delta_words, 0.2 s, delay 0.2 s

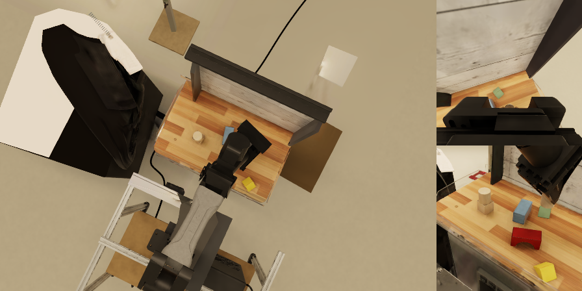R 78 1150 104, 49 72 49, 71 0 -70, 25. Camera 1251, 0 100 10, 100 0 0

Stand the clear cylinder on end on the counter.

R right 82 down 41 near 13 ccw 4 close 25
